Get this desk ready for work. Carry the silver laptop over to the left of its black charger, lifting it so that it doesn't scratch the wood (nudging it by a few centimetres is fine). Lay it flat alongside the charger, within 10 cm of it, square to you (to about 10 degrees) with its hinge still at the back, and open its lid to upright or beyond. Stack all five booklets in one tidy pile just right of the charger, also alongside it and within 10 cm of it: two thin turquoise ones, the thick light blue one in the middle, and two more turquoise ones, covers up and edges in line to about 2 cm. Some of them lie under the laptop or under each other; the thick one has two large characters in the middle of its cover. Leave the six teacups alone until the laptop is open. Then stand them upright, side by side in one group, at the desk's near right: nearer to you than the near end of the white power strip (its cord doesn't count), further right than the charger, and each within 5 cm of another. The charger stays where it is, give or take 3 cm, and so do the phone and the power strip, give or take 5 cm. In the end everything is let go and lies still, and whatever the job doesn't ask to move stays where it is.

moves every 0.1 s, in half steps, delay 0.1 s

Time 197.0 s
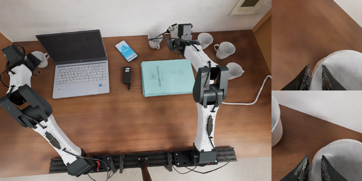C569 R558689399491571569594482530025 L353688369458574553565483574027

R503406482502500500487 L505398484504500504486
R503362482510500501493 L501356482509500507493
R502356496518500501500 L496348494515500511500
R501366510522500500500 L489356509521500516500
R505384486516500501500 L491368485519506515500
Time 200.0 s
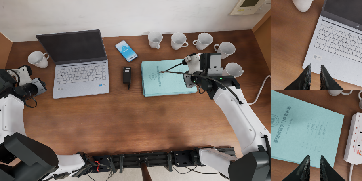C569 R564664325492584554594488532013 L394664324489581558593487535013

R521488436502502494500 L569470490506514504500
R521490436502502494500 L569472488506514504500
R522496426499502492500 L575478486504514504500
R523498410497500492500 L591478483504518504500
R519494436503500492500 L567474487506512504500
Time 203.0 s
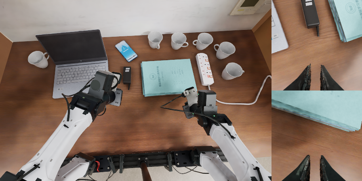C569 R569690301496586551594486532013 L484664309522587543596489472013

L566472501506506496500
L582472499505510494500
L560474501505506494500
L560472501505506494500
L570470500505506494500
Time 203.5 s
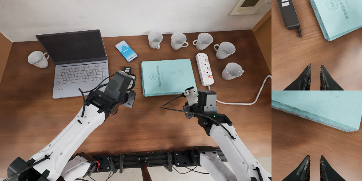C569 R569689301496586551594486532013 L497664308525588540593489465013

L586472497504510494500
L562474499504506494500
L548498500504504494500
L544520500505504494500
L548532500505504494500
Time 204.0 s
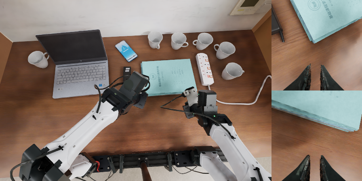C569 R569689301496586551594486532013 L511665307530588538589488457013

L526558494
L505570494
L496568494
L496548494
L496534494
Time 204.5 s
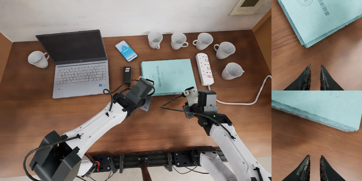C569 R569689301496586551594486532013 L514679307531588537589488455013

L498528496
L498526496
L498522496
L498516496
L500512498
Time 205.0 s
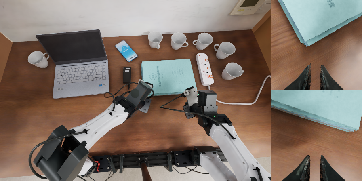C569 R569689301496586551594486532013 L514684306531588537589488456013

L498512498
L498514496
L498514496
L498508496
hold
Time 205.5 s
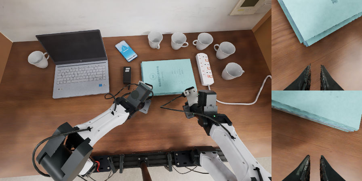C569 R569689301496586551594486532013 L514688306530588537589488456013

L500496498
L500496498
L500494498
L500492500
L502488502
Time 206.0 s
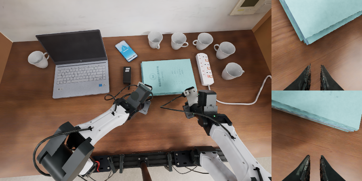C569 R569689301496586551594486532013 L514689306530588537589488457013

L502490502
L502490502
L502490502
L502490502
L500494500
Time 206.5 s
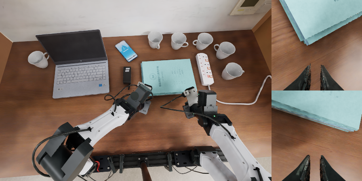C569 R569689301496586551594486532013 L514688306531587538589487457013

hold
hold
hold
hold
R497472518502500502529 L476478506500494500529
R495446537504500502529 L453454510502488500529
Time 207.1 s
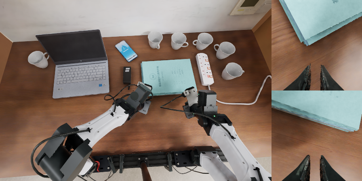C569 R569689300496586551594486532028 L514687306531587538589487457029

R492410571510500501514 L425426516504480500513
R490390597514500503500 L402412526506472500500
R488414597512498503500 L400430526506474500500
R485442591510498503500 L410448527508476499500
R483464586506498502500 L416464523506480502500
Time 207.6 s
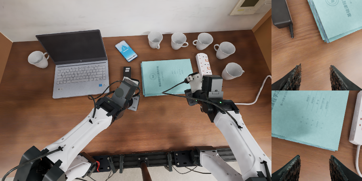C569 R569674316496582556594484530041 L497672309526585546595487471042

R483474568506498502500 L435484511500488504500
R482478572506498502500 L430498506498488504500
R482484580506498502500 L422504504498488504500
R480486596508496503500 L408506503498486504500
R482490574506498502500 L432504501500492502500
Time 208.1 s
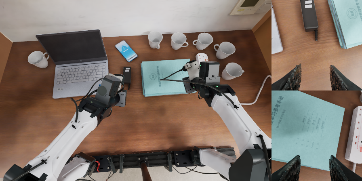C569 R567672331495581559594484530041 L481668312518583552598489483042

R482490572506498502500 L436506499498492502500
R480488580508498501500 L430508500498492500500
R480488596508496503500 L416506503498490500500
R480492574506496502500 L438506499498494500500
R480494574506496502500 L442506499498496500500
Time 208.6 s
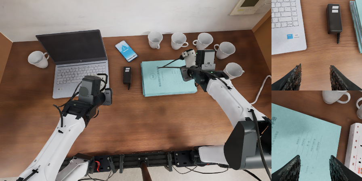C569 R566672346494578562594483530041 L466668314512582555599490494042

R478492580506496502500 L434508497498494500500
R478494596508498503500 L418506501500490500500
R478496574506498502500 L440506499
R476502572506496502500 L442504501500496498500
R476500580506496502500 L436504503500494498500
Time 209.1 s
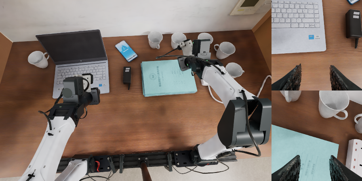C569 R564672359493576564594483530041 L451668314506582557599490503042

R476504594508496503500 L422504504502490498500
R478506572506496504500 L442504505
R476510570504496504500 L442504507500496498500
R474508576506496504500 L436506507500496498500
R471512589506496504500 L421506510502492498500
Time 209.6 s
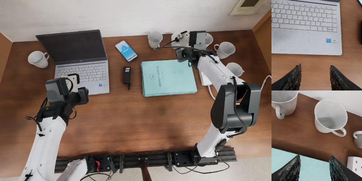C569 R563673375493573568594481529041 L436668314500581558599490513042

R471514567504496504500 L441500513502496498500
R472514552 L439496517504496498500
R474510546 L432490522506494498500
R476508550502496504500 L414486523508490497500
R477512538 L436486521506494498500
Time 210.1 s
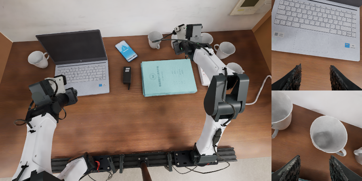C569 R562675387493570571594481529041 L421670315495581559597490523042

R478514522 L434486521506494500500
R479512512 L426486522506494500500
R479508510 L410486523508490499500
R479508508 L429488520506494500500
R479510508 L431488520506494500500
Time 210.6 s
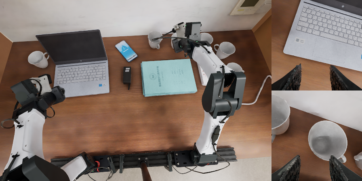C569 R562675388493570571594481529041 L407669316489580559594489532042

R479510508 L423488520508492499500
R482510505 L407490522508488499500
R488506503 L427492518506492500500
R494502502 L427492518506492500500
L419490519506492500500
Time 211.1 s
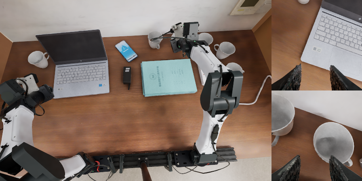C569 R559677389490571570593482531041 L393669318483579560591489540042

L403490518508488499500
L425494516506492500500
L427496518506492498500
L420494523506490498500
L404496524508484497500
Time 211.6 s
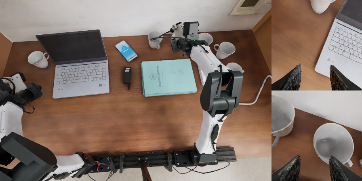C569 R559677389490571570594482531041 L378668321477577560587488548042

L423500518506488498500
L435504535506486498500
L436506555506482498500
L429510570508476497500
L448512550504480498500
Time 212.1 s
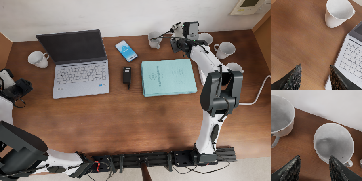C569 R559677389490571570593482531041 L364668328470575560581487557042

L467516561504482496500
L474514574504482498500
L475518590504480500500
L481522568502482498500
L479522564502480498500
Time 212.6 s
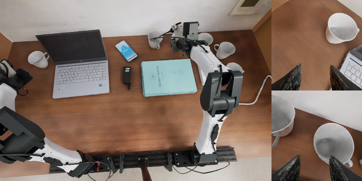C569 R559677389490571570593482531041 L362670342466574558576485563042

L475518564504480498500
L475518566504480500500
L483520560502484498500
L484520545500486498500
L483518537500488498500
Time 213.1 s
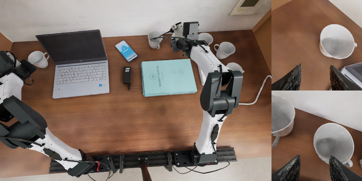C569 R559677389490571570593482531041 L360672354460572557570484570042

L484520529500490498500
L486522527498492498500
L488524523498492498500
L490524523498494498500
L492524523498494496500
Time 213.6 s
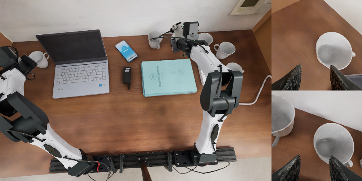C569 R559677389490571570593482531041 L359672358457571556566483573042

L490524525498494496500
L491522519
L493522513
L493522509
L493522509
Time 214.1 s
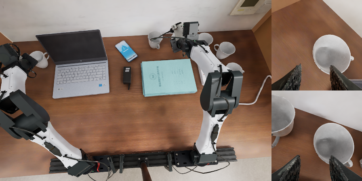C569 R559677389490571570593482531041 L359672360456571555565483574042

L493522507
L496522504
L498512502
hold
L498496502
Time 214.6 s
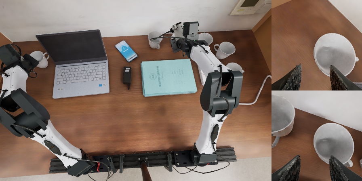C569 R559677389490571570593482531041 L358675361457573553564483575042

hold
hold
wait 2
R499522514 L495522508
R498540524 L489540515
R498542522 L489542513
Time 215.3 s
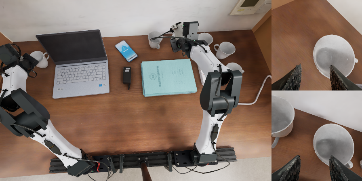C569 R559679391490571570593482531041 L357677362457573554564483575042

R498538522 L487538515
R498522528 L484520519
R496518528 L482516522
R498520522 L485518517
R497518518 L487516513
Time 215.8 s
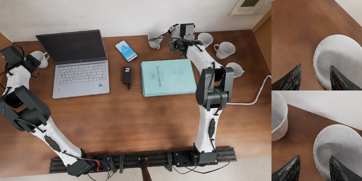C569 R559685396490571569593482531041 L355683366457573553564483575042

R499518514 L491516511
R499520512 L491518509
R499522512 L491520509
R499524512 L491522509
R499524510 L493522507
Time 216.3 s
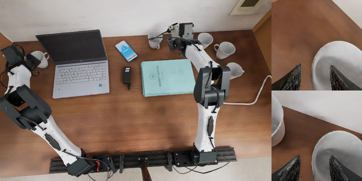C569 R558687399490570571593482531041 L353685368456572554564483575042

R498522504 L496520500
R500518500 L500516498
R500518496 L500516496
R500516496 L500516496
R500518496 L500516496
R500518496 L500516496
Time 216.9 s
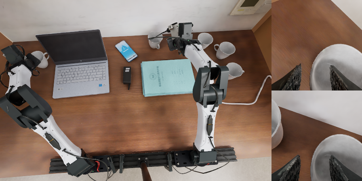C569 R558687400490570571593482531041 L353685369456572554564483575042

R500516496 L500514496
R502514496 L500508496
R502508496
R502506498
R502506498
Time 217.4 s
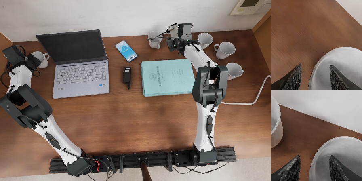C569 R558689400490571570593482531041 L353687369457572554564483575042

R502506498
R502504498
R500504498
R500504498
R502504498
R502504498
R500504498
R502504498
R500504498
R500504498
R500504498 L500496502
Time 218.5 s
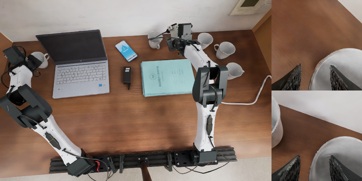C569 R558689400490571570593482531041 L353688368457573553564483575042

R502504498 L500496502
L498496500
L498496500
L500496502
R500496500502500500464 L500496502500500502464
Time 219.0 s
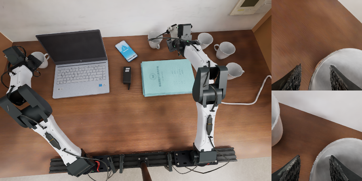C569 R558690400490571570593483531041 L353688368457573553564483575042

R500496500502500500464 L500496502500500502464
R500494502502500500485 L498496500500500500486
R496500498498498502493 L498502496498498500491
R496500498500498502493 L498500498500498500491
R496500498500498502493 L498500498500498500491
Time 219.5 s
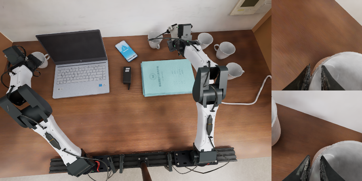C569 R559689400492570571594481530013 L353687369457572554565483574015

R496500498
R496500498
R496500498
R496500498
R496500498
R496500498
R496500498
R494500498
R494500498
R496500498
R496500498
R497472492 L504470496
R497442486 L507442491
R498408478 L511406483
R500374476 L511372483504504504490
R505354459508500499490 L505352463511512507490
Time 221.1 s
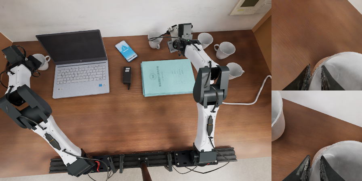C569 R558689395490577563593485533013 L356687364460579546562487577015

R506354477518500499490 L498354480519512513490
R504358498524500498490 L495368492521510512490
R506352479524502498490 L497382468517514509490
R510370451518502497490 L504410446512520503490
R515372433516502497490 L502416426512524503490
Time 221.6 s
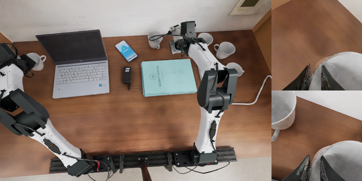C569 R558682385490579560593487534013 L356676356460578548566488574015

R517372434518502497490 L498408424514526505490
R513384459520502496490 L502410454517524507490
R515396457518502497490 L515412461517528507490
R518406446516504497490 L529422456514532505490
R519408432514504495490 L533424441514534505490
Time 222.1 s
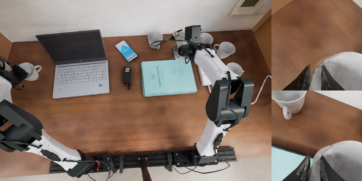C569 R559676370490581557593488534013 L356672340466580550573488568015

R519404458518504497490 L523424458515528507490
R521406458520504496490 L544428468515528507490
R522416446516504495490 L568434478512532505490
R525424432514504495490 L586440475512534503490
R523420458518504495490 L563438487514528505490
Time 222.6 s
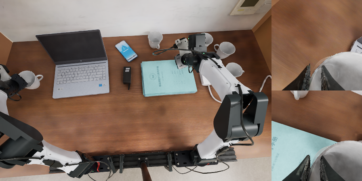C569 R560673355490583555593488534013 L364669328473581553580489558015

R525424456518506495490 L570440498514528505490
R526432446514506495490 L583446503514528503490
R529436431511506493490 L598452502512528501490
R525432456516504495490 L581450510514524501490
R523434456516504495490 L583450511514524501490
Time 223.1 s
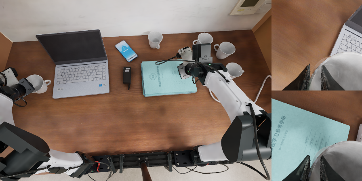C569 R562670340490584553593489534013 L376666324479581555586489549015

R524440446513504493490 L587456507512524501490
R526446430509504493490 L603458504510528501490
R525444456513504493490 L581456508512524501490
R525444456515504493490 L579456506512522501490
R524450446513504493490 L585462503512522501490
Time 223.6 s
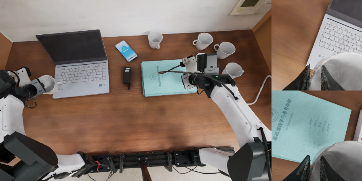C569 R563668327491585551594490533013 L390665322484582556591490540015

R526454428509504493490 L602464502510526499490
R525450456513504493490 L579464504512522499490
R523454458513502493490 L574464502512520499490
R524460446511502491490 L582468499510520499490
R524462428507502491490 L600468498508524499490
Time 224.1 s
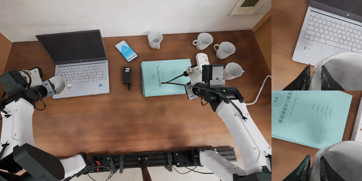C569 R565667312492588548594491532013 L405665321491582556595490530015

R520458454513500491490 L576466502510518499490
R520480474515500493490 L572468500510516499490
R520510476511500491490 L580472498508516497490
R520528470509500491490 L598474494508520495490
R517510485511500491490 L574472498510516495490
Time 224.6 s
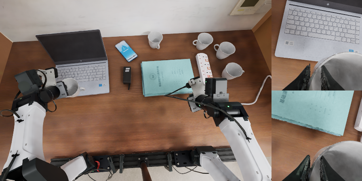C569 R567673301493589546594491532013 L422664319497583555598492517015

R516510501515500493490 L572472496508514495490
R513520515517500493490 L580476496508514495490
R513538511513500493490 L596478492505518494490
R513522509511500491490 L572476494507514493490
R513512511509500491490 L570476494507512493490
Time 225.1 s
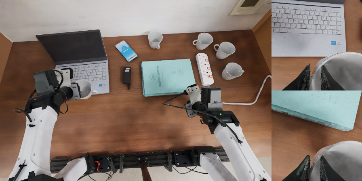C569 R567683299493588547594490532013 L436663317503584554599492507015

R513504517511500491490 L580478494505514494490
R511506517511500493490 L596478490505518494490
R511500513509500493490 L572478492505512494490
R511496515509500493490 L570478492505510494490
R512496519511500493490 L578480492505512494490
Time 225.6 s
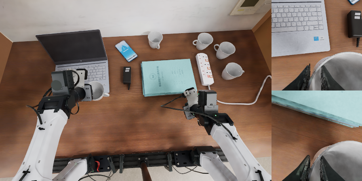C569 R567689298493588547594491532013 L450663316508585552600492498015

R514500519511500493490 L593480488503516492490
R513496515511500491490 L569480490503510492490
R513496509507500491490 L567478491503510492490
R512496505503500492490 L576476494505512492490
R512496503504500494490 L594474492505516492490
